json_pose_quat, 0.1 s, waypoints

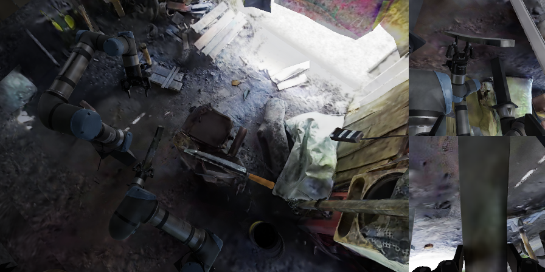R 114 218 318, 59 54 -59, -52 82 24, 53. L 305 410 750, -38 -63 -68, 83 -56 6, 87. Camera 207 -277 1946, 19 24 -95, 78 -62 0
{"right": {"position": [0.114, 0.218, 0.318], "rotation": [0.391, -0.195, 0.871, 0.224], "gripper": 0.053}, "left": {"position": [0.305, 0.410, 0.750], "rotation": [0.210, 0.816, 0.418, -0.339], "gripper": 0.087}}

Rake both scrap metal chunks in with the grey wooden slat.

{"right": {"position": [0.219, 0.296, 0.370], "rotation": [0.494, -0.279, 0.765, 0.305], "gripper": 0.012}, "left": {"position": [0.300, 0.403, 0.742], "rotation": [0.220, 0.784, 0.441, -0.378]}}
